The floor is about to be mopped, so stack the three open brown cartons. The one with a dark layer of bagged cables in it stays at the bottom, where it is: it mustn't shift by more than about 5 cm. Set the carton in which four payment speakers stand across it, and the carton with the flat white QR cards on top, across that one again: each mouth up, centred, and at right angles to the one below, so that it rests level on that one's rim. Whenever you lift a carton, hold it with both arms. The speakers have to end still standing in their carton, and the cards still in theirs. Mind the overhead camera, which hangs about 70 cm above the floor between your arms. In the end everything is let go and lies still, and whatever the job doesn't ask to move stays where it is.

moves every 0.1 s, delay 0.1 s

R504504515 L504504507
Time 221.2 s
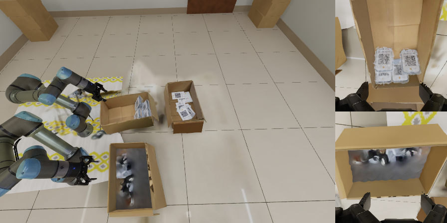C560 R394711272545589507487499599088 L377708406549587509484499599088

R507507529500499502500 L509508513500500502500
R513514551499499503494 L515514524499499503494
R516517560499499504494 L519517528499499505494
R518520571499499504490 L521519533499499504490
R518520571499498504500 L523519533499499504495
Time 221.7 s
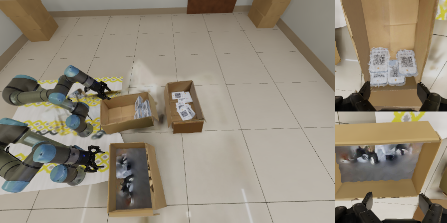C560 R400717294542591507486499599082 L384715416544589508484499599082

R518521572499498504492 L522521534499499504492
R519521572499498504500 L523521534499499505495
R519523572499499504493 L522523534499499505493
R519523572499499504500 L522524534499499504500
R518525571499499504494 L521526533499499504494
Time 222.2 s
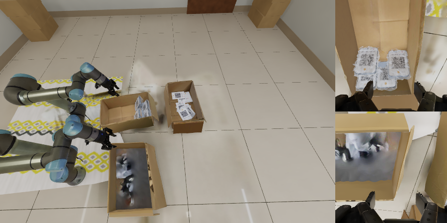C560 R408727326535593506483500599070 L393725431537592507482500598071

R518526570499498504500 L522527533499499504500
R518528570499498503495 L522528533499499504494
R518529569499499503500 L522530533499499504500
R518532569499499504500 L521532532499499504500
R518534568499499504500 L521534532499499504500
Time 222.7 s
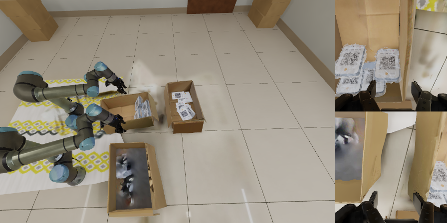C560 R415740358529595505481501598065 L403738446531595506480500598064

R517535564500498503500 L519535530499499504500
R516535560500499503500 L519536528500499504500
R512529546 L515530522
R509524536499499502500 L511525518500499502500
R504513517 L505512509
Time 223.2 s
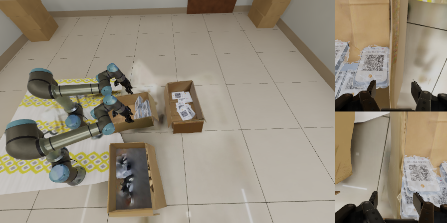C560 R421754382525597505479500598065 L410753457526596506479500598064

R503505508 L503505504
hold
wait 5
R504510500 L506510501
R508521501 L511520502
R509532501 L511532502
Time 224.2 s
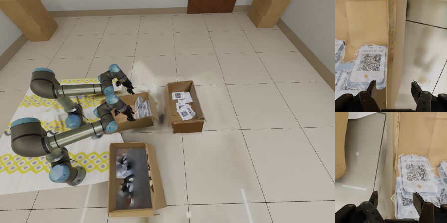C560 R424759384525597505479501598065 L413757459526596506479500598064

R506536501 L507536502
R503533500 L503534501
R501529500 L501529500
R500520500500500500489 L499520499
R499516500500500500489 L499516499
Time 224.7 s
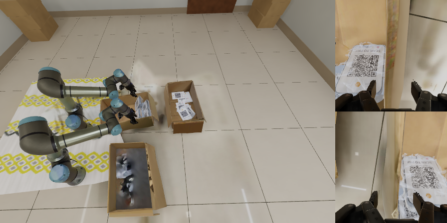C560 R425771385525597505479501598065 L415769459526596506479500598064

R499509500500500500474 L499509500500500500485
R499506500500500501484 L499506500500500500485
R499502500500500501460 L499502500500500500460
R499500500500500500462 L499501500500500500460
R500499500500500500464 L499501500500500500460
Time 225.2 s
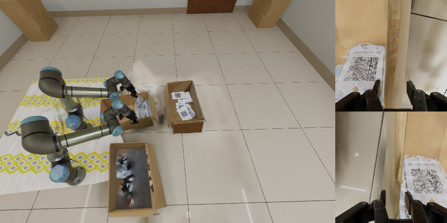C560 R425774384524597504479501598028 L415772459526596506479500598041

R500499501501500500480 L499501500500500500466
R499499501501499500482 L498501500500500501474
R500499501501499500482 L498501500500500501474
R500499501500500500482 L498501499500500501474
hold
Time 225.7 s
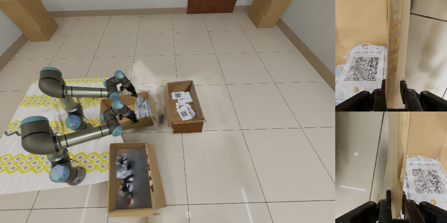C560 R425774384524597505478500598018 L415772459526596506479500598026

R500494500 L499495499
R500489500 L499490499
R500478500 L499479500
R501469501 L501470500
R501467501 L501468500
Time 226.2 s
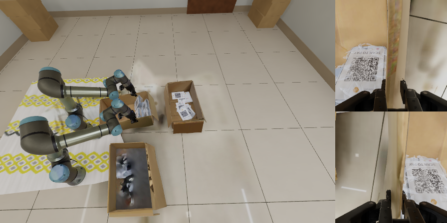C560 R425770384523597504479501598018 L414769459525597506479500598026

R501471501 L501472500
R500482501 L501483500
R500490501 L501491500
R500497501 L500497500
R500497501 L500497500
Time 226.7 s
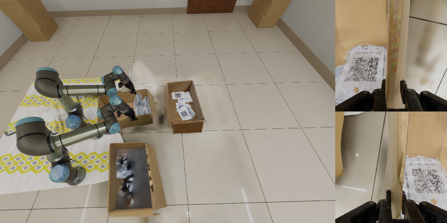C560 R425762384524597504479501598018 L414761459525597506479500598026

R500497501 L500498500
R500498500
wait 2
R499490495 L500491494
R499482489 L499482488
R497468478 L498469478
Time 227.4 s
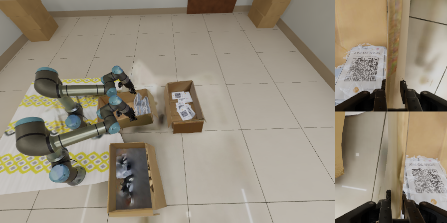C560 R425759383524597504479501598018 L414757457525597506479500598026

R497461473 L497462472
R497451462 L498452462
R498447457 L498448457
R500446450 L500446450
R501448449 L501448448
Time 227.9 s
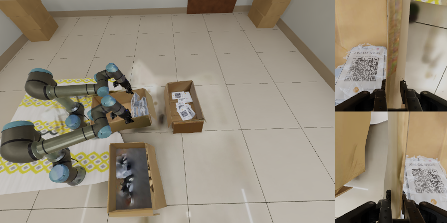C560 R424741368524597505479501598018 L413739443525597506479500598026

R504453444 L504453444
R506456441 L506457441
R509463437 L509464437
R511468434 L511468435
R515477432 L515478432
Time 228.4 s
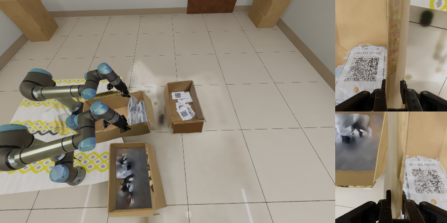C560 R427720339524597505479501598018 L416719413525597506479500598026

R517483431 L517484431
R520492430 L520492430
R521496430 L522497430
R522499430 L523500430
R522500430 L522501430
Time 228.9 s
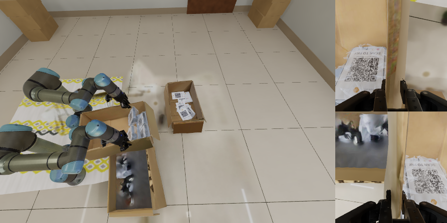C560 R435716310524597505479501598018 L424714385525597506479500598026

R522500430 L523500430
R523500430 L523501430
R523500430 L523501430
R523500430 L523501430
R522501432 L522501433
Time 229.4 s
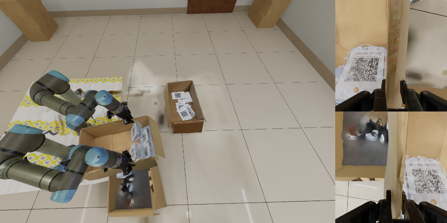C560 R445716278524597505479501598018 L434714353525597506479500598026

R521501435 L521501435
R519502441 L519502441
R518503444 L518504445
R515508453 L516508453
R514512457501500499490 L514512458
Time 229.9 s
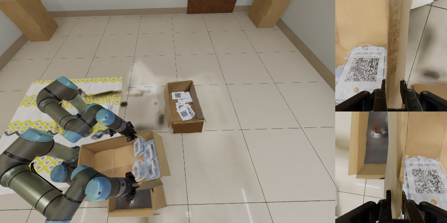C560 R454716251524597505479501598018 L443715325525597506479500598026

R511518468 L511517469
R509520475 L509521475
R504522487 L505523488
R502523493 L502523494
R500518500 L501518500
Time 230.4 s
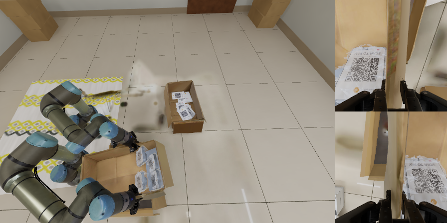C560 R457725239525597505479500598018 L447724313525597506479500598026

R501513500 L501512500
R500506500 L501506500
R500503500 L501503500
hold
hold
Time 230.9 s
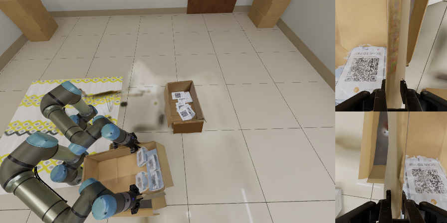C560 R457728239525597505479500598018 L447727313525597506479500598026

L500503500
L500505500
R500502500500500500540 L500505500500500499536
R500502500500500500540 L499503500500500499536
R500501500500500500540 L499502500500500500536
R500499500500500500533 L499500500500500501528
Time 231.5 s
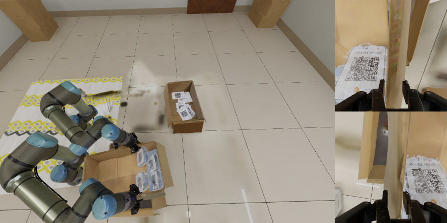C560 R457729239525597505479500598036 L447728313527596506479500598040

R500486500500500500519 L499486500500500501515
R500472500500500500506 L499474501
R502456507 L505459512
R503450514500501499500 L510453524501500500500
R506463528500502498500 L521465547501501499500
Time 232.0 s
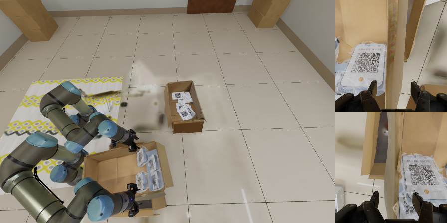C560 R458718240525597505479500598062 L448717315526596506479500598062

R508481536500503497500 L527482561501502498500
R509495543500502497500 L532503572
R509497543500502497500 L531510571501501498500
R508499542501502498500 L530519570
R508499542501503498500 L530523570501501499500
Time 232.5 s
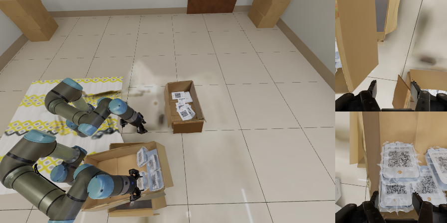C560 R461710257530595505482501598062 L461711343530595506480500598062

R508499541500502498500 L530525569500502499500
R508499542500502497500 L530527569
R508498541500502497500 L530528568
R508498541501502498500 L530529568501501500500
R508498541500502498500 L530528567
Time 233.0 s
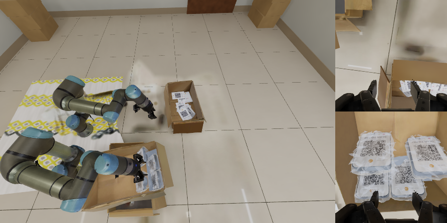C560 R465709276534594505486500599062 L474721375532595506482500598062

R509499541 L530529567501501498500
R509499541500502498500 L530530567
R509499540500502498500 L530530567500501499500
R509498540500502498500 L530530567500501500500
R509499540500502498500 L530530567500502499500
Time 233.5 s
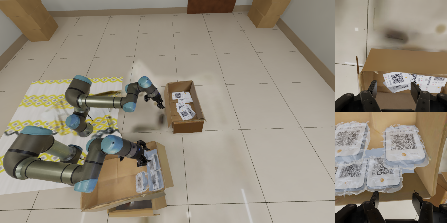C560 R468708294537593504489501599062 L488734405535594506483500599062

R509499540 L529531567
R509499540501502498500 L529531567
R509498538500501498500 L528530564500501499500
R508499537500502498500 L527529561
R506499529 L521524548
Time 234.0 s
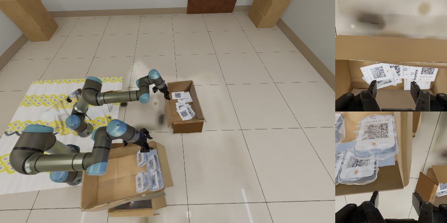C560 R472707314540592503491501600062 L503747438537593505485500599062

R505500523501501499500 L516519537
R503501511 L507511518
R502501505 L503506508
L499503500
L499503499
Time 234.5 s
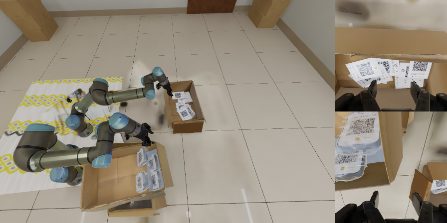C560 R474707319541591504492500600062 L507751447537593505485500599062

L499503499
L499503499
hold
L499502500
L499502500
L499502500
hold
L503514499500501501500
L506526499500502503500
L510541499500503504500
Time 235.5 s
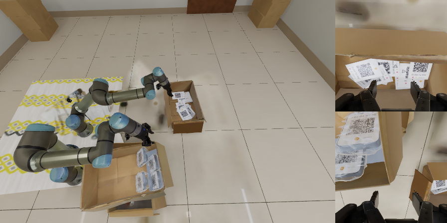C560 R474707319541591504492500600062 L507754447536593505486500599062

L511546498499503505500
L508548498499503507500
L505546497499503508500
L493533497499502509500
L484521496499501509500
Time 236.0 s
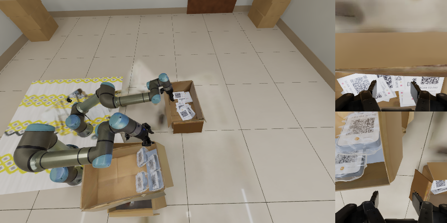C560 R474707319541591504492500600062 L510773447527596503491500600062

L474507498499500509500
L471501501500500509500
L459498503500500511500
L450497505499500513500
L442497506499500513500
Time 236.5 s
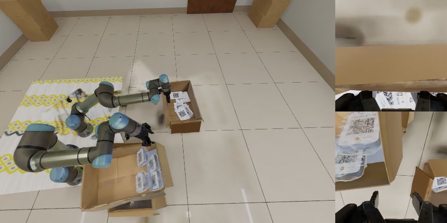C560 R474707319541591504492500600062 L495777446510600501491500600062

L441496506499500512500
L439497506500500508500
L439496506500500504500
R502500510 L440496507
R503500519 L441496507
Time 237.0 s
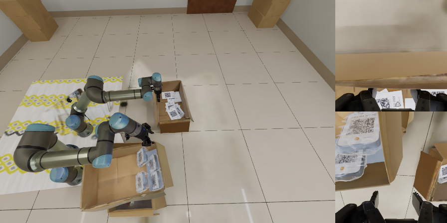C560 R474707319541591504492500600062 L471776448499600500491500600062

R506501535 L447497506
R507502544 L453497505
R509503554499501500500 L466497504
R509504556 L473498504
R509510556 L491488504500500499500
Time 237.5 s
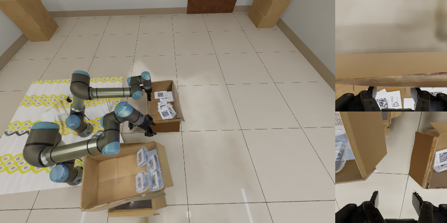C560 R477708337541591503493500600062 L450775451499600500491500600062

R509516555 L501478505500500498500
R508526552 L515459509500500495500
R508530549 L519449513500500493500
R507538543 L523451532501499490500
R507541540 L524464548502498488500
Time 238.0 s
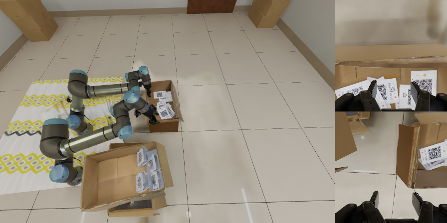C560 R480718361541591503493500600062 L453760455505600500491500600062

R506547536 L522485564502497486500
R505550533 L521496567502497486500
R504552529 L519504569501497486500
R504553526 L519504569501497487500
R503552523 L518504567501497487500
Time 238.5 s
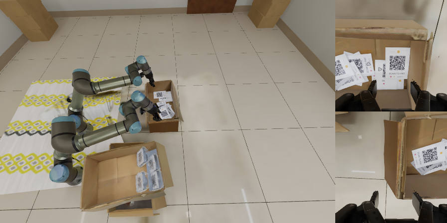C560 R483739376541591503493500600062 L463754483526596504487500599062

R503550520 L517504565502497488500
R502540516 L514504551502498490500
R502532512 L511503540501498492500
R501517507 L505502520500499496500
R500508503 L502501509
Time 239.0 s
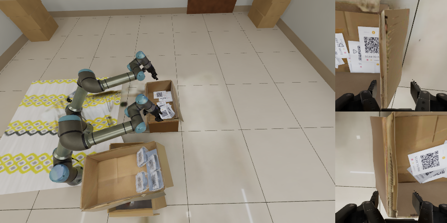C560 R484758384541591503493500600062 L469755508542590507483500598062

hold
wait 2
R504509496500499503500 L505509494
R510518491500498506500 L511518488
R512529490500498507500 L512531486
R510533492499498506500 L510536489
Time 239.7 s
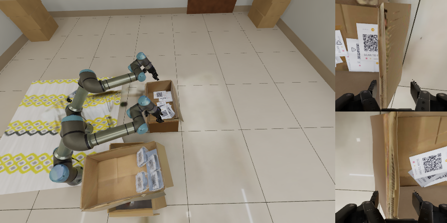C560 R486762383537593503491500600062 L471759505542590507483500599062

R504533496499499503500 L504535494
R503529498 L502530497
R500521499 L499522500
R500516500 L500517500
R500508499 L500510500500501500492
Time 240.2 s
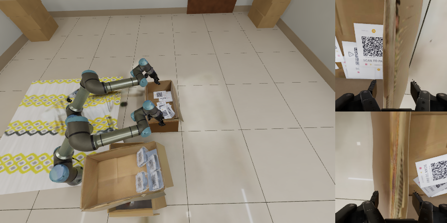C560 R488775381533594503490501600062 L473772503542590507483500599062

R501505500 L500507500500501500492
R500502499500500500460 L499503500500501500460
R500501500500500500460 L499502501500500500460
R500500499500500500460 L499501501500500500460
R500498500501500500460 L500500500500500500462
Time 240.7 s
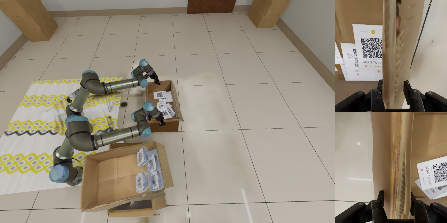C560 R488776381533594502490501600044 L473774503542590507484500599033

R500499500501500500460 L500500500500500500467
R500499500501500500460 L500500500500500500467
L499500500500500500467
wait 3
R500493500 L500495500
R500488500 L500489500
R501477500 L500478500
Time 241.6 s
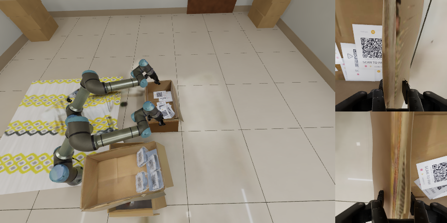C560 R488776381533594503490500600044 L473773503542591507484500599033

R502468500 L500469501
R501467500 L500468501
R501470500 L501471501
R501481500 L501482501
R501489500 L500489501
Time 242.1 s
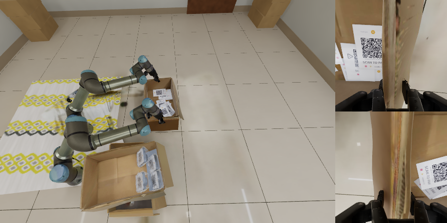C560 R488764381533594503490500600044 L473762503542591507484500599033

R500496500 L500497500
R500496500 L500497500
R501497500 L500497501
R501497500 L500497501
R501497500 L500497501
R501497500 L500497500
R501497500 L500497500
R501497500 L500498500
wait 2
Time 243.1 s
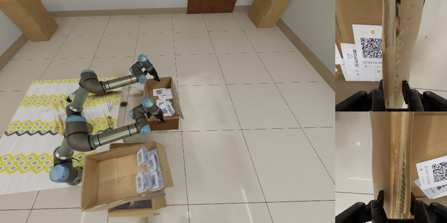C560 R488764381533594503490500600044 L473761503542591507484500599033

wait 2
R497490496 L497490496
R494481491 L494481492
R489466484 L489465485
R486459481 L486458481
R482447475 L481445476
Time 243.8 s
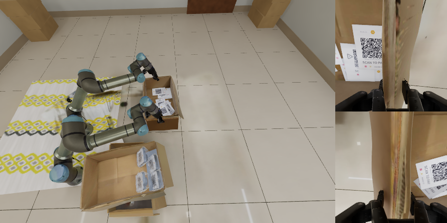C560 R486755378533594503490500600044 L471753500542590507484500599033

R481442472 L479440472
R479438468 L478436469
R480439467499499500490 L478436468500499500490
R479438465 L478437466
R480439464 L478437465
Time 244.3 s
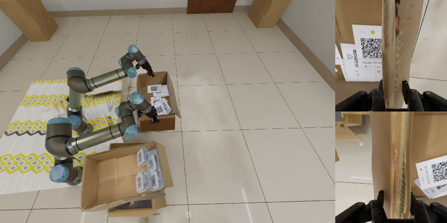C560 R477728365533594503490500599044 L461726486542591507484500599033

R479440462 L478439463
R480441461 L478439462
R480442458 L478440459
R481444456 L478441458500499500490
R481447453500499500490 L478443454
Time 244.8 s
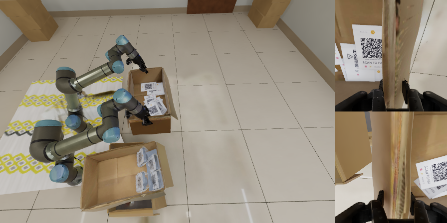C560 R468700347534594503489500599044 L451699469542591507483500599033

R481449450 L477445452
R481453446 L478450448
R481457443 L478454445501499499490
R483465438500499501490 L479462440
R484471435 L479468436501498500490
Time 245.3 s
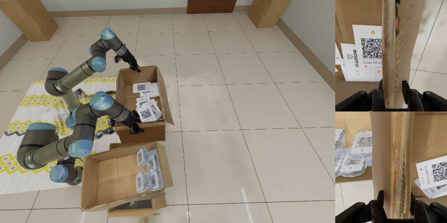C560 R458676321534594504488500599044 L441674442542590508482500598033

R487482430 L481481432
R488490428500499500490 L483489430
R489499426 L484497428500499500490
R490502426 L485499428
R490503426499499500490 L485500428500498499490
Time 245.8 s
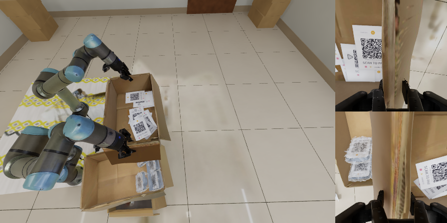C560 R453671292534594505486499599044 L434669413542591508480500598033

R491502426 L485500428
R490503426 L485500428
R491503426500499501490 L485499428500499500490
R490504426 L485499428
R491503425 L485499427500498500490
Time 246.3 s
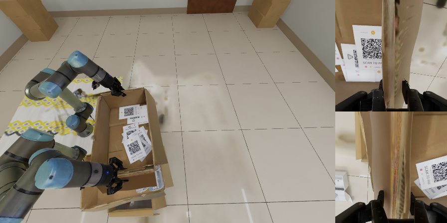C560 R448670256534594505484500599044 L426669376542590509479500598033

R491503427500499500490 L486500429
R492503430 L486500431
R492505436 L488500439501499500490
R493508440500499501490 L489503443
R495514449 L491509451501498500490
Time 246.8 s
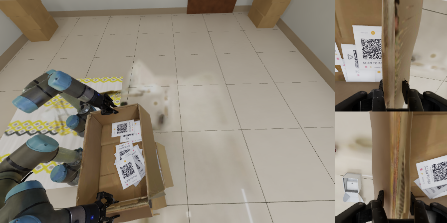C560 R444671228534594506483500599044 L421669349542590510477500597033

R495518454 L492514457
R497525467 L495522470
R498530475 L497526478
R500530488 L499526491
R499525494 L499521497
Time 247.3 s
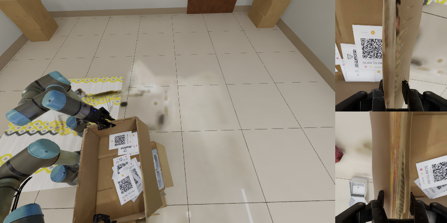C560 R443679213534594506483500598043 L418678332541590511476499597033

R500518498 L500515501
R500514498 L500511501
R500508498 L500505501
R500506499 L500502501
R500503499
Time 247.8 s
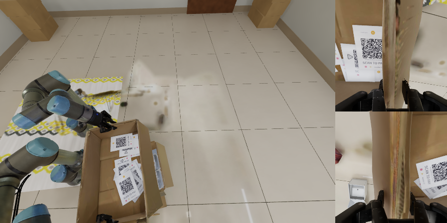C560 R443685212534594506483500598043 L417684332542590511476500597033

R500503498
R500503498
R500503498
R500503498
R500503498
R500504499 L501501501
R500506500 L501503500
R500506500500499500529 L501503500500500499540
R500506500501499501529 L501503500500500500540
R500504500501499501529 L501500500500500500540
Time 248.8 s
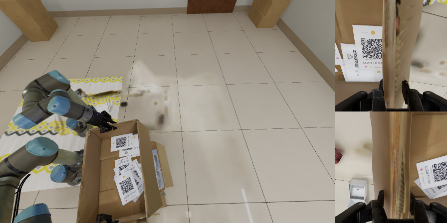C560 R442686212534594506482501598047 L418684332542590511476500597037

R501502500501500501520 L500499500500500500531
R501489499500500501507 L500485499500500500519
R501475499 L501472499500500500506
R492459496500500501507 L492455500500500500507
R484452494500500500507 L482450501501500500507
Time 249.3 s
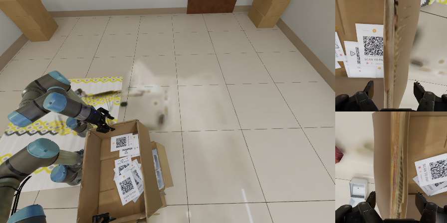C560 R442679212534594506482500598072 L417677332542590510476500597072

R476460491500500500515 L474458501501500500515
R476473490501500500509 L473471501500500500509
R484492493501500501508 L483489501500500500508
R494496497 L492493501
R501504500
